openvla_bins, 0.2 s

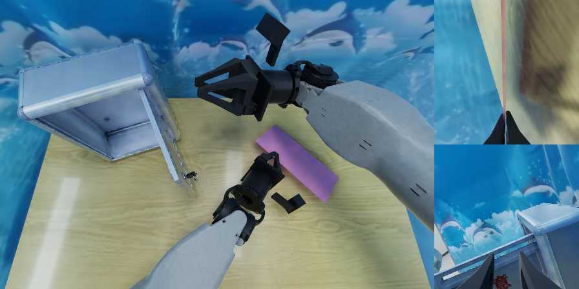R -21 -90 315, -95 8 -29, -26 -72 65, 23. L 147 30 511, 55 -54 63, -29 59 75, 2. Camera 548, -2 -34 -94

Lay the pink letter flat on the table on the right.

128 128 128 128 128 128 68 127 128 132 129 128 127 47
